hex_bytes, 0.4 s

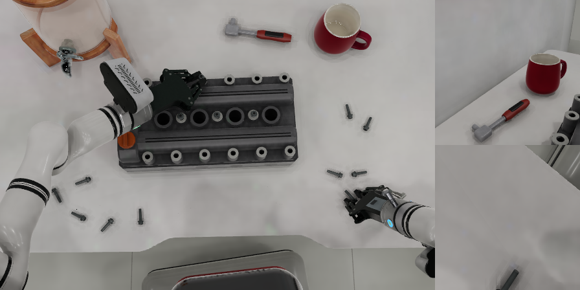R 286 958 78, -21 94 26, -77 0 -64, 22. L -38 866 306, 70 47 53, 60 0 -80, 12. Camera 972, 0 98 20, 100 0 0

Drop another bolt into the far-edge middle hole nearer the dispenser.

80080480B7F07ED805FFF7FC8077FD8038067EF9A1
